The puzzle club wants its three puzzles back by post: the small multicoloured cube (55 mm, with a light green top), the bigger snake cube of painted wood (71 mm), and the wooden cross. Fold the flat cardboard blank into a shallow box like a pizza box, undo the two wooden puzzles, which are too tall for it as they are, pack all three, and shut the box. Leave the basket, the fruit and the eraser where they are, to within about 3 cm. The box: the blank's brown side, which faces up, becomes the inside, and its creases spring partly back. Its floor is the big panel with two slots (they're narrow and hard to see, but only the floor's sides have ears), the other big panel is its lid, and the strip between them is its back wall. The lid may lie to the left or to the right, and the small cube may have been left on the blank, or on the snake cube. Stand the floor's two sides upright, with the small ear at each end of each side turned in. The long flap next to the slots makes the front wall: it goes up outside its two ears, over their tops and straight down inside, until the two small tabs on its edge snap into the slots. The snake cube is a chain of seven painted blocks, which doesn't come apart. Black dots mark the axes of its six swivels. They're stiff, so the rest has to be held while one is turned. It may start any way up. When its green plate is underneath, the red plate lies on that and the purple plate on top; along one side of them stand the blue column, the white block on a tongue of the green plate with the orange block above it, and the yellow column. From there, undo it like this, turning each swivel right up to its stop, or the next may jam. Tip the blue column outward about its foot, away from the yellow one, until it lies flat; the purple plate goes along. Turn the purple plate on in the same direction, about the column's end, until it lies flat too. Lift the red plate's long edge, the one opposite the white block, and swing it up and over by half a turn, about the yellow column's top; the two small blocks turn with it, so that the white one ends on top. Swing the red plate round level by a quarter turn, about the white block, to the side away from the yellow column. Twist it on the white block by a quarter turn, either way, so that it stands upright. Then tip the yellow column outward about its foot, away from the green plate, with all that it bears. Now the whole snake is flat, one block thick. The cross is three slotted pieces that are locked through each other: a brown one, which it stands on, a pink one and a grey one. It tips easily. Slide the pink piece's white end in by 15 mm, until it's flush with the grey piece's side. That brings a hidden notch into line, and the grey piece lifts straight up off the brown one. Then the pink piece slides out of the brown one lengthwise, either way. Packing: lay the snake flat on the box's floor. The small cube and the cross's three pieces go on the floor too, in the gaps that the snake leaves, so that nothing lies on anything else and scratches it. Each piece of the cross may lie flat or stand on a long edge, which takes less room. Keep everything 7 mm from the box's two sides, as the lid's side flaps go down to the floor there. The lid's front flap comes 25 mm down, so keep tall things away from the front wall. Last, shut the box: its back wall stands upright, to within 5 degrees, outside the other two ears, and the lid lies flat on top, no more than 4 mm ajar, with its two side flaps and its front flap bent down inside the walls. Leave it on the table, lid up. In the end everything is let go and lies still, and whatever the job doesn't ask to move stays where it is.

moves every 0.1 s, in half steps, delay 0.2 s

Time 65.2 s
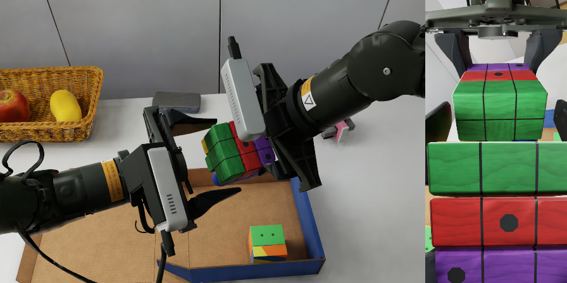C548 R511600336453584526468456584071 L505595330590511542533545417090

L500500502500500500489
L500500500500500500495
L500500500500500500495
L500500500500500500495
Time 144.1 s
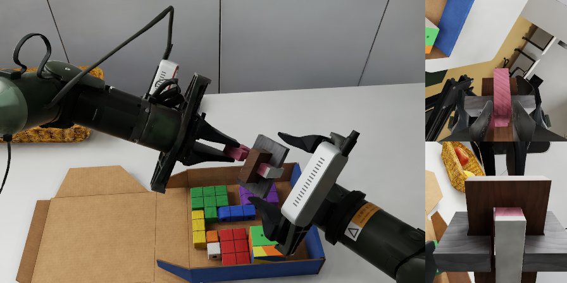C548 R516602331434519573539425554094 L507600336588547499541425552014

R498492498
R498496500
hold
hold
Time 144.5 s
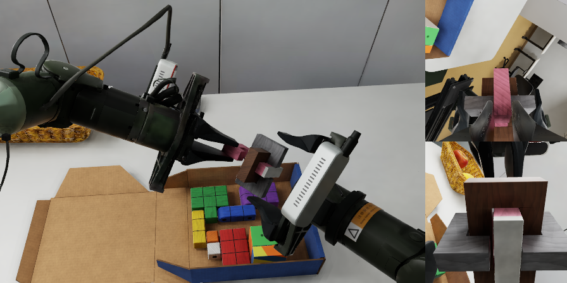C548 R516601331434518573540425554094 L507600336588547499541425552014

hold
hold
hold
R500502500500500498482
R500500500500500498482
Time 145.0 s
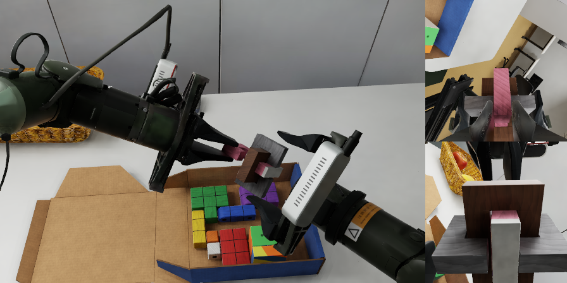C548 R515601331434517573540426554094 L507600336588547499541425552014

R500500500500500498491
hold
hold
hold
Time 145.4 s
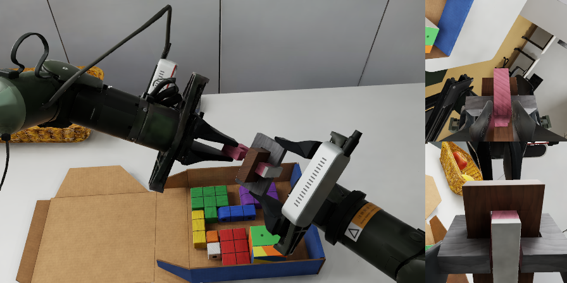C548 R515601331434517573540425554076 L507600336588547499541425552014

R500500500500500500484
R500500500500500502484
R500498500500500502486
R500498500500500500486
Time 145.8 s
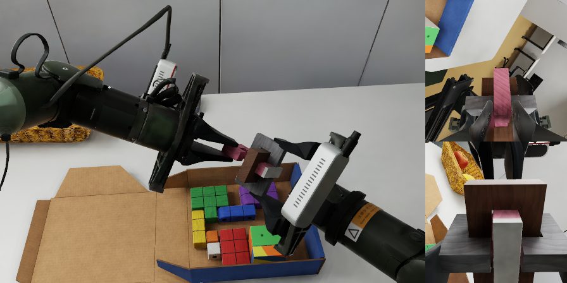C548 R515601331434517573539425554075 L506600336588547499541425552014

R500500500500500500486
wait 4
R500498500498506498490
R498498500496510494490
R498496500494510494490
R498496500494508494490
R496496498496504496490
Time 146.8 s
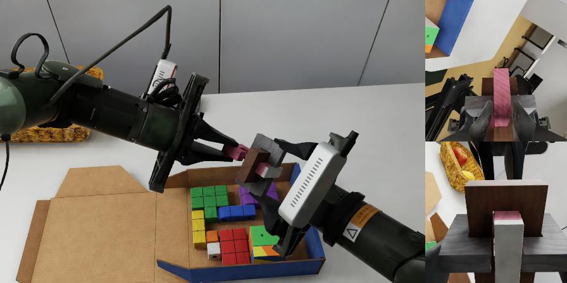C548 R515601330437520575539425553075 L507600336588547499541425552014

R494494496
R490490493
R489486491
R487484491
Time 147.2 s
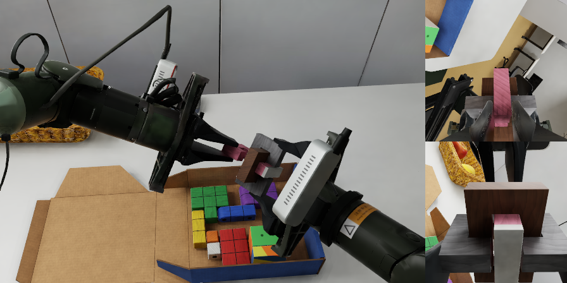C548 R515600330439522576539425554075 L507600336588547499541425552014

R485484489
R488488493
R492492495
R496496498
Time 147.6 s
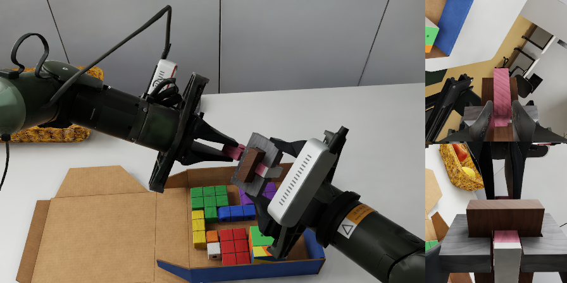C548 R513599329439522576539425553075 L507600336588547499541425552014

R496496498
R496496498
R496496498
R496496498
hold
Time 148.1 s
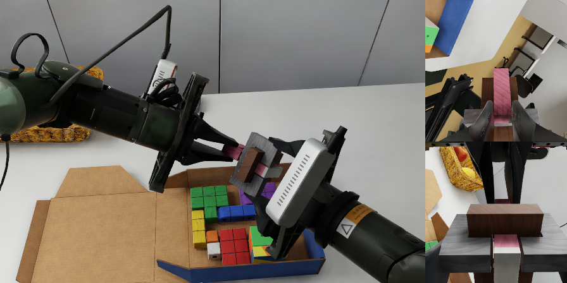C548 R513598328439522576539425553075 L507600336588547499541425552014

hold
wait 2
R494492496
R489486489
R481478483
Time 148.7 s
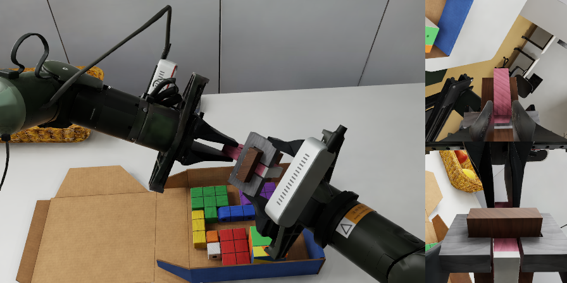C548 R513598328439522576539425554075 L507600336588547499541425552014

R477472480
R477472480
R479472481
R489482489
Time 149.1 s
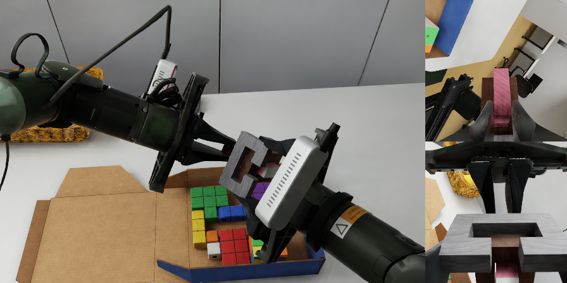C548 R508593324438522575539426554075 L507600336588547499541425552014

R498490498
R504496504
R504496504
R504496504
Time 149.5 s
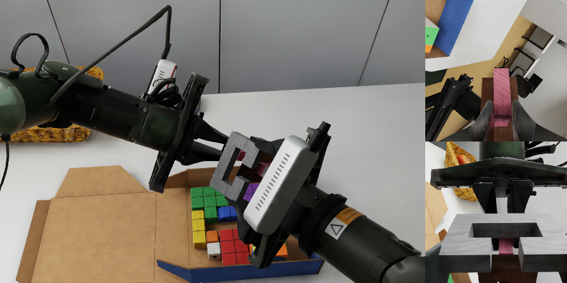C548 R506592323438523575538425555075 L507600336588547499541425552014

R504496504
R502496502
R502498502
hold
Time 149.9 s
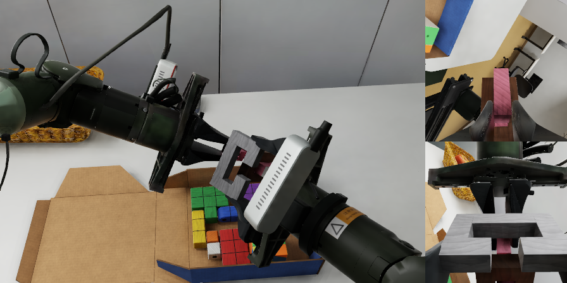C548 R507591323438522575539425554075 L507600336588547499541425552014

hold
hold
R496498500504490496490 L476506526498488502490
R492496499506478494490 L452510553498476504490
R490506499507466484490 L427512573498464504490
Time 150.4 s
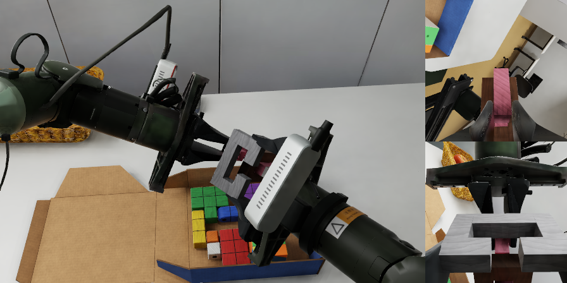C548 R507591323438522576539425554075 L506600336588547499540425553014

R490524497504458474490 L414512580498460506490
R498546500492460467490 L419506569500466504490
R506564504485466463490 L430498555502474502490
R517578513473476460490 L435494542502480500490
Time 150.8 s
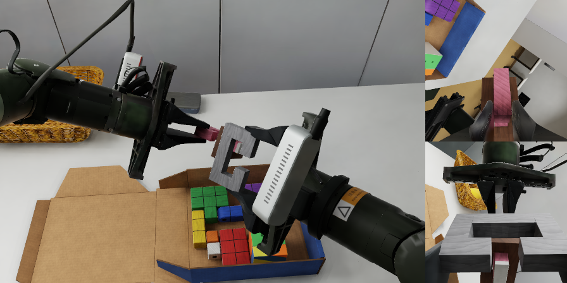C548 R506591325427526564521420556075 L493601348586549517530426560014

R523578520465484459490 L435492538502482498490
R530580528457496459490 L442492530502486498490
R536588533451502456490 L452492523502490498490
R544596535443510454490 L473492512
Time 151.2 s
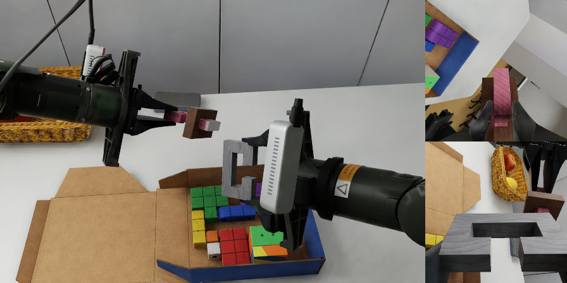C548 R509602329429550550499428570075 L482601355583549527523426563014

R552598536439514452490 L490494505
R562598536438520446490 L500496502
R566598537438522444490 L502496502
R572598535440524436490 L500496502
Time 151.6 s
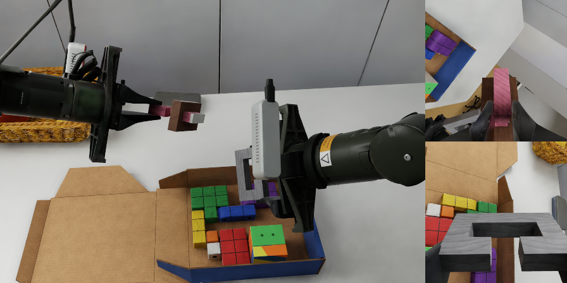C548 R515615336448578535489454588075 L478601357583548530520426564014

R580596536445524430490 L500496502
R584590536453522425490
R586584538462520419490
R574566531473514430490
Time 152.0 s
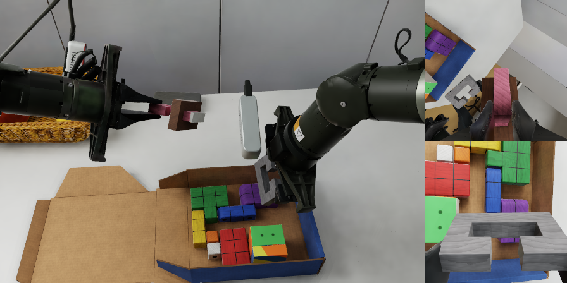C548 R525629344483598513490485598075 L479600357583548529521425563014

R563550522482510441490
R542528507489506463490
R528516498493504479490
R517508491495502488490
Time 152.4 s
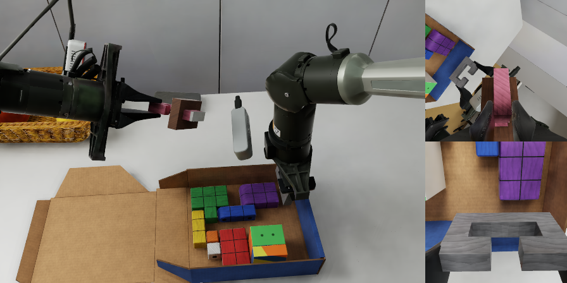C548 R533638350514599504493497600075 L479600357583547529521425563014

R513506491495502492490
R513508491495502492490
R513508491494502494490
R511508493496502494490
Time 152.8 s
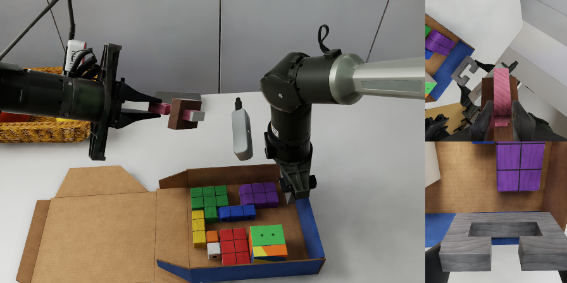C548 R534638350516599503493498600075 L479600357583547529521425563014

R506504494
R504502496
R502502496
hold
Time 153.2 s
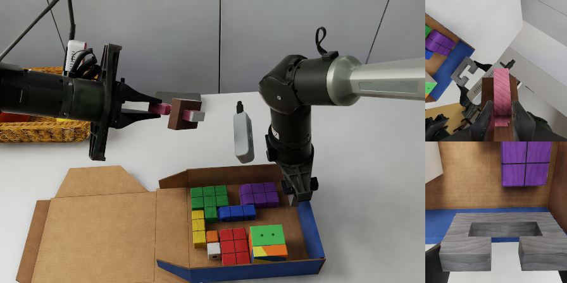C548 R535638349519598502495499600075 L478600357583548529521425563014

hold
R500514500
R502526500
R502550502
R500568504
R498572506
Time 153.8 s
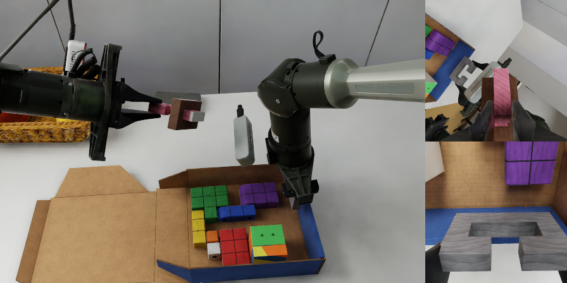C548 R536642348521598500494501600075 L479600357583548529521425563014

R500568506
R500550506
R500536504
R500520506
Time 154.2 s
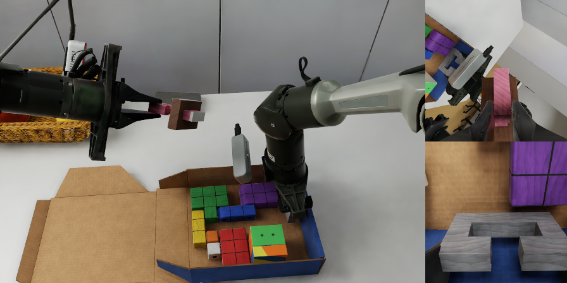C548 R535653348520598501494500600075 L479600357583548529521425563014

R500510506
R502504504500500502514
R502504504
R502504504500502502496
